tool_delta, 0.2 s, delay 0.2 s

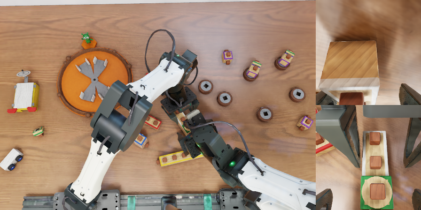R 99 831 199, -37 70 61, 85 -1 53, 76. L 84 857 249, 28 87 -41, 86 -3 51, 59. Camera 887, 0 95 32, 100 0 0

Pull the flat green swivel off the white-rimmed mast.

R494502509500497499499 L499489515503498497499
